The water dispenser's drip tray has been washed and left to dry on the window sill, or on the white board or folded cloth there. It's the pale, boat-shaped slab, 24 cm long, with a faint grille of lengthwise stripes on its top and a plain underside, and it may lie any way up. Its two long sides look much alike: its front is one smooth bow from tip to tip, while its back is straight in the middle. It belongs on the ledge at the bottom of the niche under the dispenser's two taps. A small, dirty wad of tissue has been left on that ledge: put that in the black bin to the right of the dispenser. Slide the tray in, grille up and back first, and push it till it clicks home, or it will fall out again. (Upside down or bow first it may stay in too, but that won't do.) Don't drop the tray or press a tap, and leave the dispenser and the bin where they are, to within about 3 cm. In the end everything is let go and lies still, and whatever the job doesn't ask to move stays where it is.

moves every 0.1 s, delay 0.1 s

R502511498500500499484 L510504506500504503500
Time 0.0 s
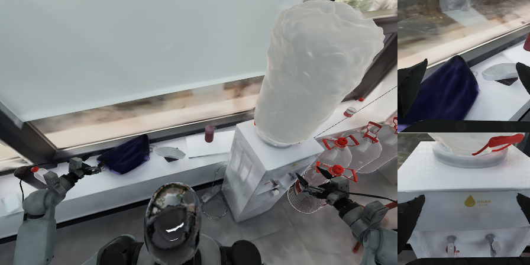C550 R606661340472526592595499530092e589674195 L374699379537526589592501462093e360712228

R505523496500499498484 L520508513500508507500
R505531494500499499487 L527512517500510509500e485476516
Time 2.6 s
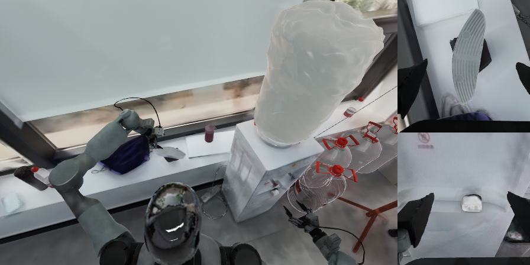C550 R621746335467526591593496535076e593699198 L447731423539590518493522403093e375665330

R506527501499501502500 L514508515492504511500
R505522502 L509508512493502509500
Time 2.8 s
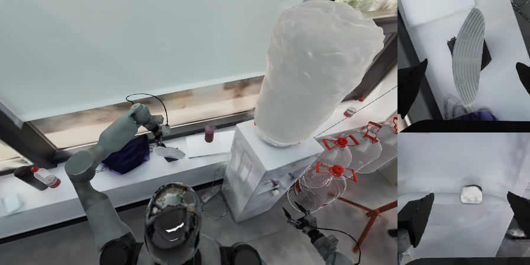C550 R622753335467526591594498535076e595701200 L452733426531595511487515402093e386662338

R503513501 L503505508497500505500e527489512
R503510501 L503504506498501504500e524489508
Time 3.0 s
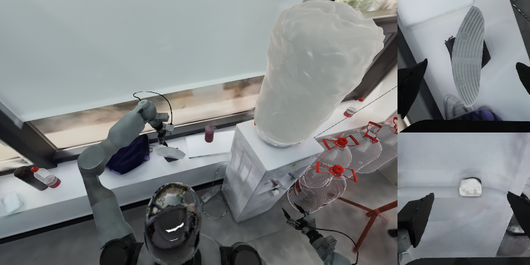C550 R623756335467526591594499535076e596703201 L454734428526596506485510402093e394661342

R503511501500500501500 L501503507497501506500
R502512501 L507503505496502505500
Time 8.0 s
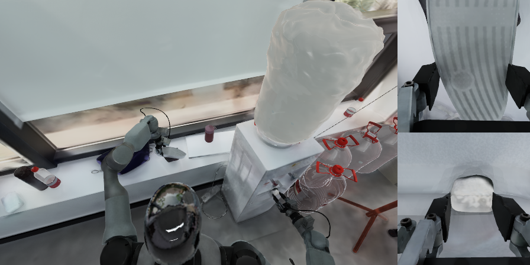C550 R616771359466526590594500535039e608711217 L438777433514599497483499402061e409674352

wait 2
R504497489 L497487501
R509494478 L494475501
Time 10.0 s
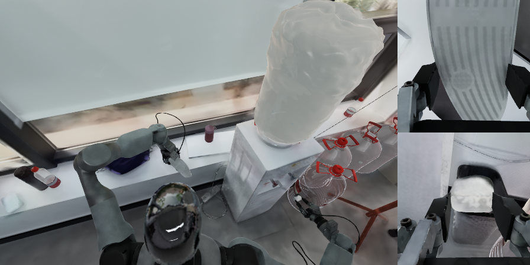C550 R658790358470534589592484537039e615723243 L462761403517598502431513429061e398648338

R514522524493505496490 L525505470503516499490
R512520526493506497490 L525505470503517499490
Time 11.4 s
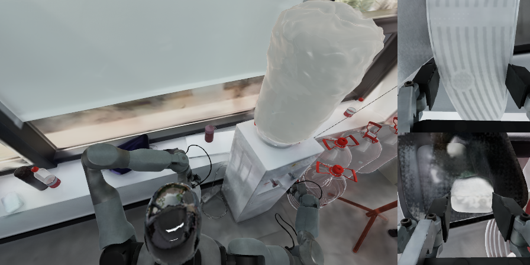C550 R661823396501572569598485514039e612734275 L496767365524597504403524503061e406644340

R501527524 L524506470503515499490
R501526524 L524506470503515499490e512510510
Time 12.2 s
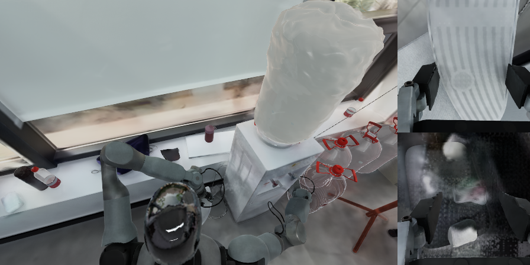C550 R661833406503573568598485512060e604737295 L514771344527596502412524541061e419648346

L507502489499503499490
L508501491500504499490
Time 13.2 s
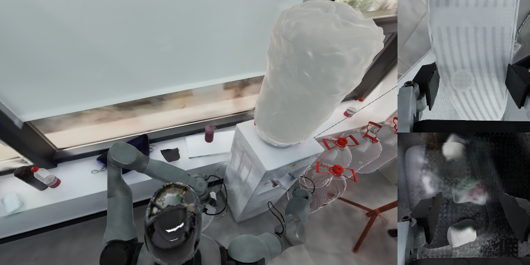C550 R661833406503573568598485512060e604737295 L520772338528596501417523551061e420658351

L501500497
L500500499
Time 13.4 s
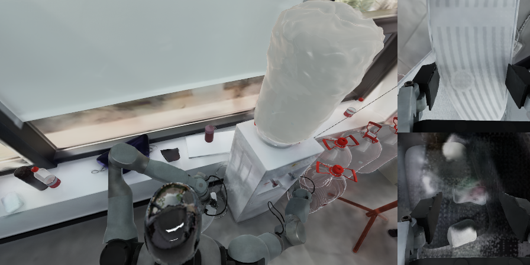C550 R661833406503573568598485512060e604737295 L521772337528596501418524551061e420660351

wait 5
R500491492
R500481483
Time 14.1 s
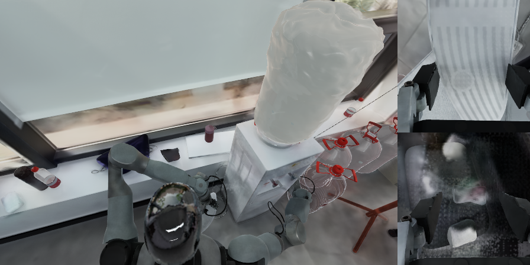C550 R661833406502573568598486512060e605737293 L521772337528596500418524552061e419660351

R502474476
R499472477501499500500
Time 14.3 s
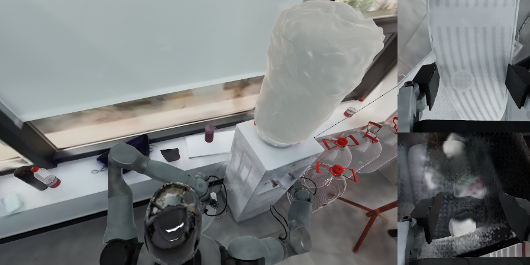C550 R662829401503573568598486511060e608737285 L521772337528596500418524552061e419660351

R497475475502498503500
R499477472503497506500
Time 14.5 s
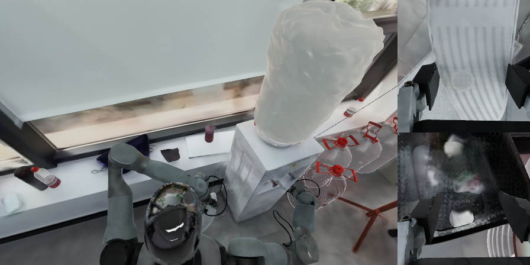C550 R662823396502573569599487511060e612735276 L521772337528596500418524552061e419660351

R502481469503496508500
R503484467503497510500
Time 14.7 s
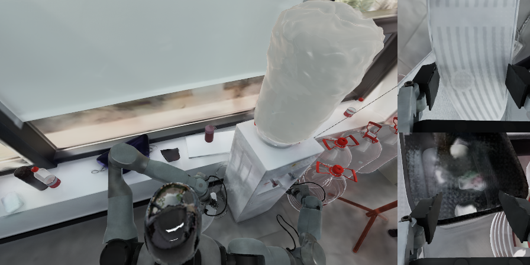C550 R661819391496571571599492514060e614732270 L521772337528596500418524552061e419660351

R505486465503497511500
R507487464503497511500
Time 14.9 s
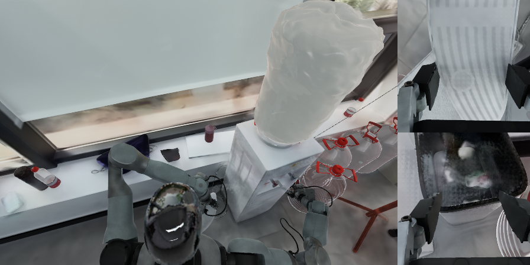C550 R661815384488568573599500516060e615730266 L521772337528596500418524552061e419660351

R508486466504498510500
R508485466504498508500
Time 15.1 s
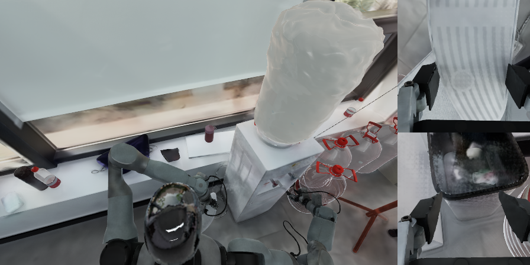C550 R661812378480564574598508519060e616728263 L521772337528596500418524552061e419660351

R506483467503499506500
R505480468503499505500
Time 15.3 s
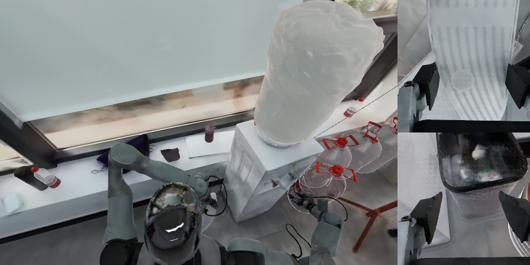C550 R662809371476560576597513521060e617727261 L521772337528596500418524552061e419660351

R501478470504498503500
R501477472504499501500e501489470
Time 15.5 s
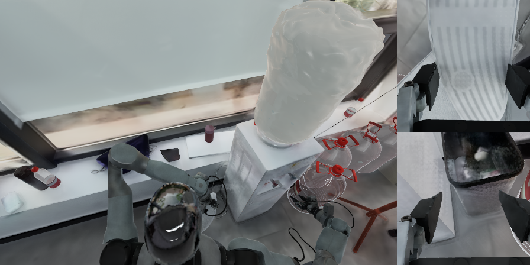C550 R663804365473557578596516522060e618724256 L521772337528596500418524552061e419660351

R498476473503499499500e500485465
R497473476504500497500
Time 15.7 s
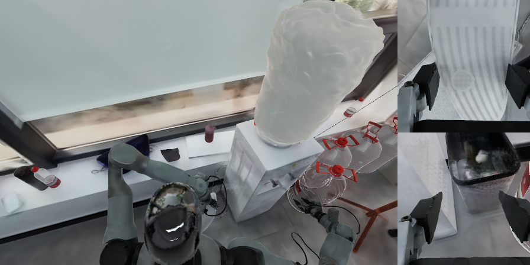C550 R663798358473554580596515522060e618721247 L521772337528596500418524552061e419660351

R494473477503499496500
R490472479503498496500
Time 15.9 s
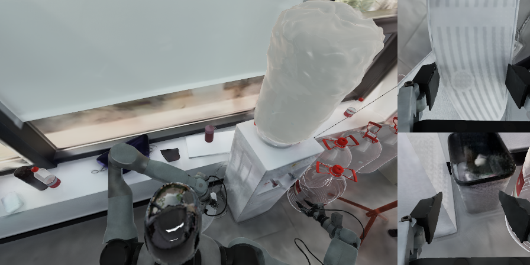C550 R663794354475553581597512522060e617718242 L521772337528596500418524552061e419660351

R485474479503497499500
R481476479503496502500
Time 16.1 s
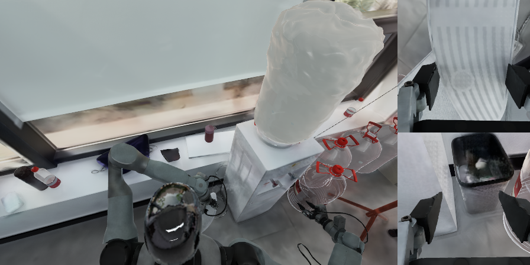C550 R661788350475552582597510524060e616715235 L521772337528596500418524552061e419660351

R476478481503494505532
R473480482502493506532
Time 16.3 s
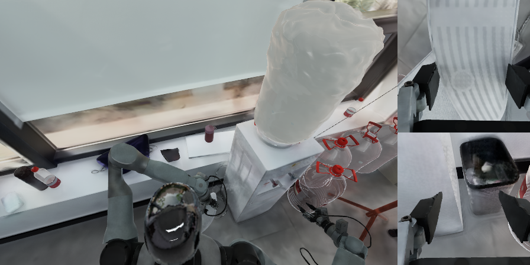C550 R657784345471550582596511527064e614713230 L521772337528596500418524552061e419660351

R472484484501492508523
R470486485500491510507
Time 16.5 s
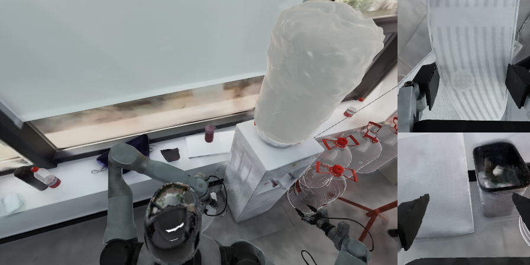C550 R651780342464547581593515533088e613713227 L521772337528596500418524552061e419660351

R469489486499491511500
R469490487499490512500
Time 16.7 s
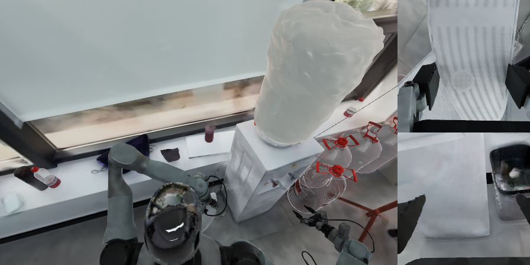C550 R645777339455543578589522539091e613712227 L521772337528596500418524552061e419660351

R467492488499489513500e508488510
R467493489498490513500e510487512
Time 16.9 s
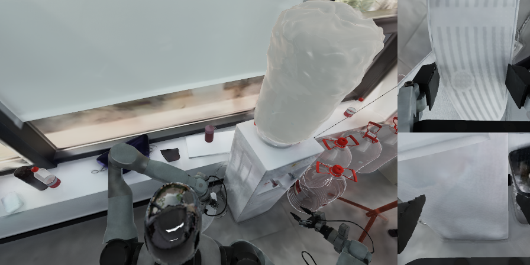C550 R638774336445539574584530546091e614711228 L521772337528596500418524552061e419660351

R466498487496491512500
R466498488496492511500
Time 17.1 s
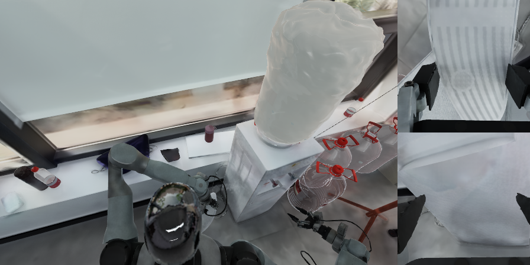C550 R630773333436533569576541551091e616709229 L521772337528596500418524552061e419660351

R464496490496493510500
R463495492496494510500e506479502
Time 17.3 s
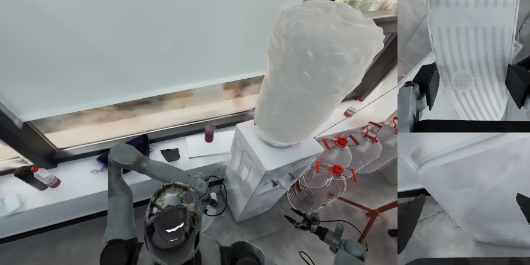C550 R623772331430530565570547554091e616707229 L521772337528596500418524552061e419660351

R462497490495494509500e505479500
R461500489494495508500
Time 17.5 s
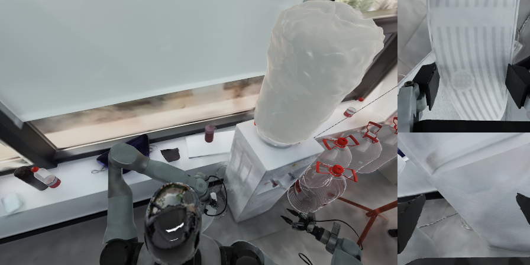C550 R618771330427527563566552555091e617704229 L521772337528596500418524552061e419660351

R462497491495497508500
R462496491495497508500
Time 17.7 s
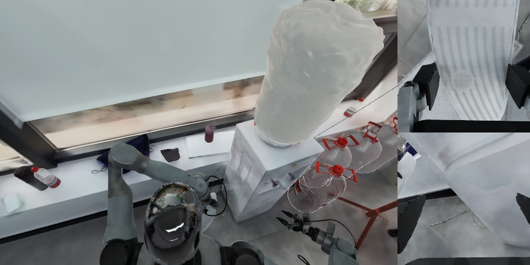C550 R610771328424526560562557554091e616702228 L521772337528596500418524552061e419660351

R462495492494497508500e499486493
R462495492494498507500e499484493
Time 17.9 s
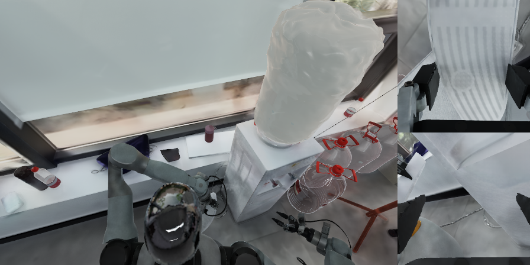C550 R603770326422523557557563553091e615701225 L521772337528596500418524552061e419660351

R461497491493498506500
R461496492494498506500
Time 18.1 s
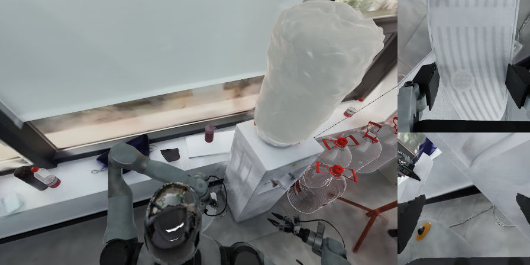C550 R596769325420523556554568550091e615698224 L521772337528596500418524552061e419660351

R462496492494499506500
R462496492493499506500
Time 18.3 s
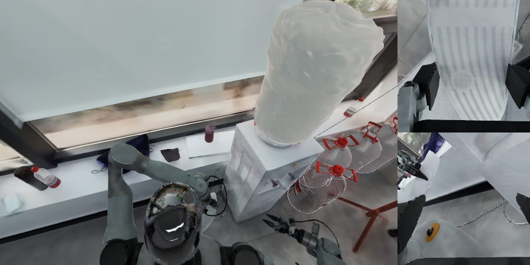C550 R589769323419522554551572547091e614697221 L521772337528596500418524552061e419660351

R462496492493499506500e496488492
R461495493493500505500e497487493
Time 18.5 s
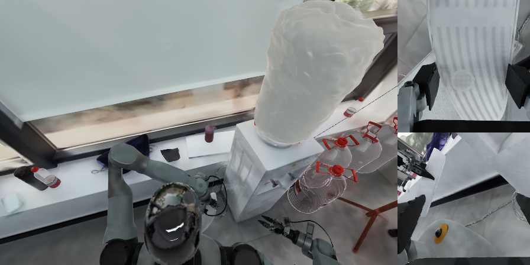C550 R581768322418521553548576544091e613695219 L521772337528596500418524552061e419660351

R461497492493500505500
R461496491493500505500
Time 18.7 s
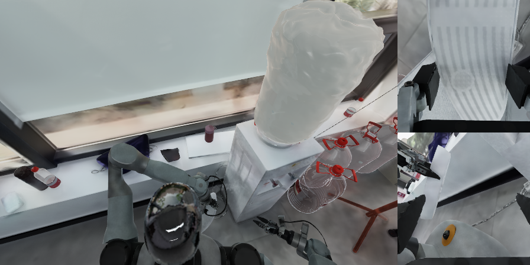C550 R574768321418522552546580539091e612693218 L521772337528596500418524552061e419660351

R461496492492500505500
R461496492492500505500
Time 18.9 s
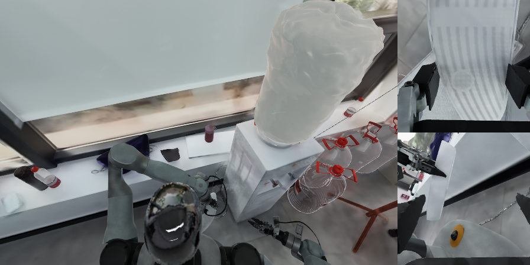C550 R567768319417522552544583535091e611691216 L521772337528596500418524552061e419660351

R461496492492500505500
R461496491492501504500
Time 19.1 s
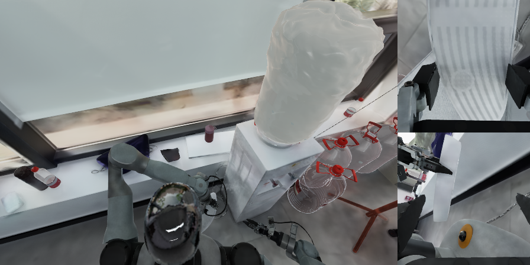C550 R560767318417522551541586530091e609690214 L521772337528596500418524552061e419660351

R460496492492501504500
R460496492492501504500e499489499
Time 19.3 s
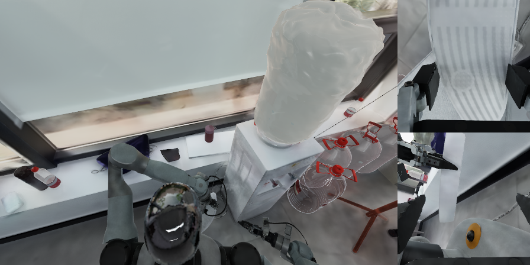C550 R553767317417524551540589524091e608689212 L521772337528596500418524552061e419660351

R475497494495500503500e502490503
R477498496496499503500
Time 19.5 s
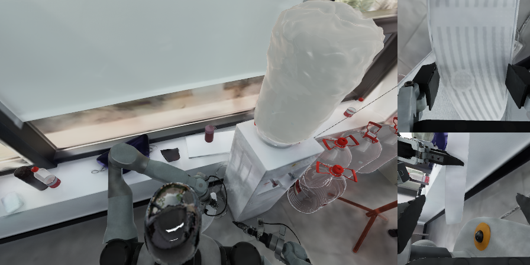C550 R545766315417524550537591519091e608687212 L521772337528596500418524552061e419660351

R476500499496500502500
R474499498496500502500
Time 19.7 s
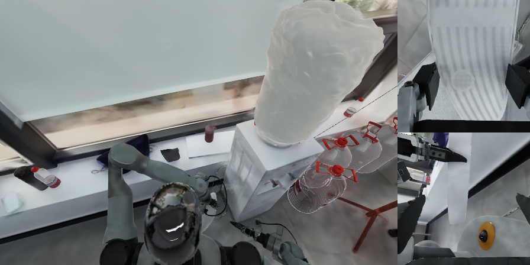C550 R543767316417525550537591517091e608686212 L521772337528596500418524552061e419660351

R484498498
R487499501e506498508
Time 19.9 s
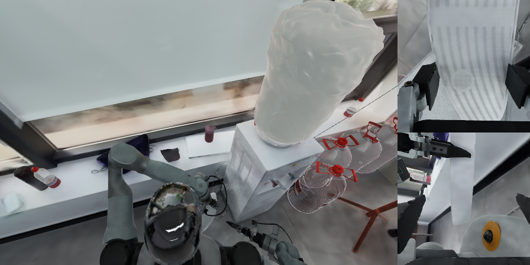C550 R538766315417525550536592514091e608686212 L521772337528596500418524552061e419660351

R488502503e508499511
R486502501
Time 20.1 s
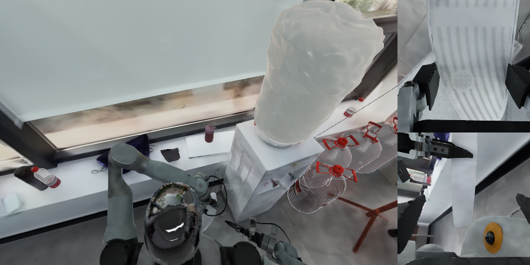C550 R537767316417525550536592514091e609686213 L521772337528596500418524552061e419660351

R489501501
R491500502499499501500
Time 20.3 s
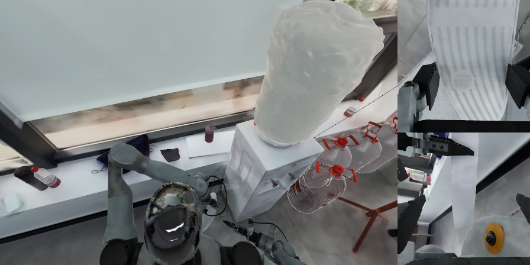C550 R535767317417525550536592514091e610686215 L521772337528596500418524552061e419660351

R491500502
R491501501
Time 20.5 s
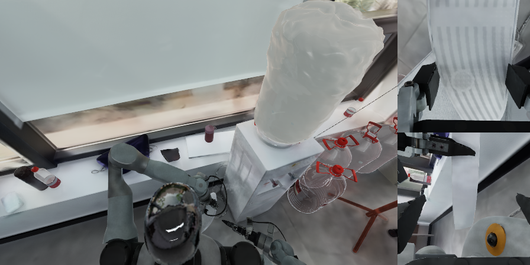C550 R533768317417525549536592514091e611687216 L521772337528596500418524552061e419660351

R491500501
R493500501
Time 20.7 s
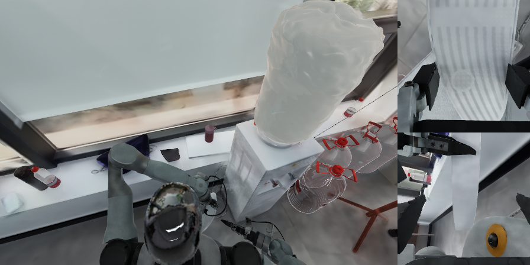C550 R532768318417525549536592514091e611687216 L521772337528596500418524552061e419660351

R495499501
R497499500
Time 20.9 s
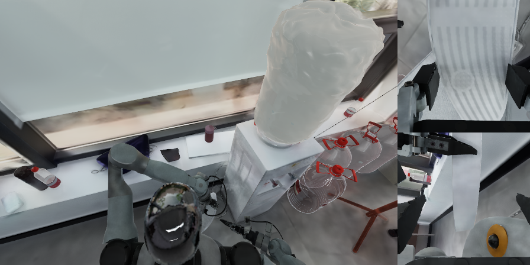C550 R531768318417525549536592514091e612687217 L521772337528596500418524552061e419660351

R498499499
R498500499
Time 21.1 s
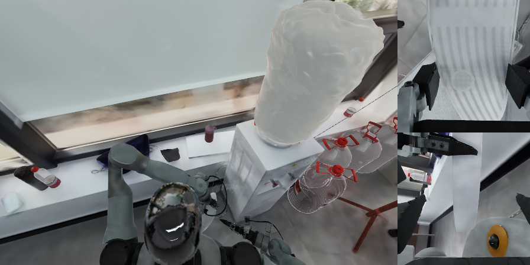C550 R531768318417525549536592514091e612687217 L521772337528596500418524552061e419660351

R498500499
hold
hold
